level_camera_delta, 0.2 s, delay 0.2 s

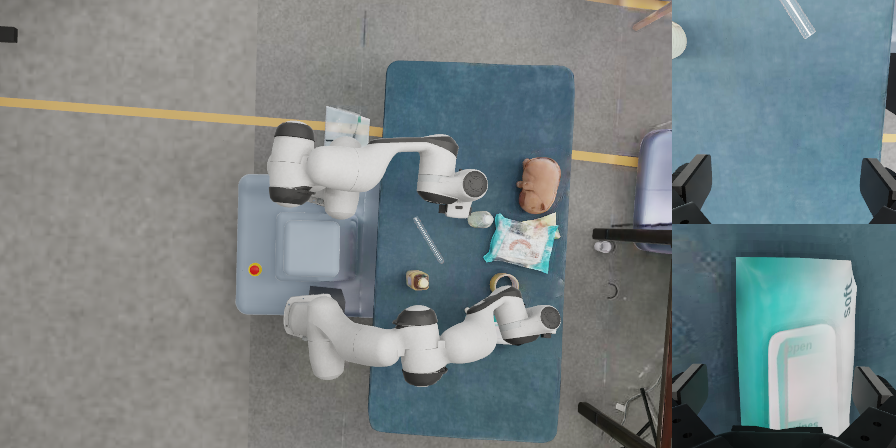R 692 1935 -373, -2 97 -25, -11 -25 -96, 85. L 399 1711 100, 0 100 1, -100 0 9, 85. Camera 2014, 3 100 0, 100 -3 0

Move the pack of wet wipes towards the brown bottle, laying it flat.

R490497494501497501501
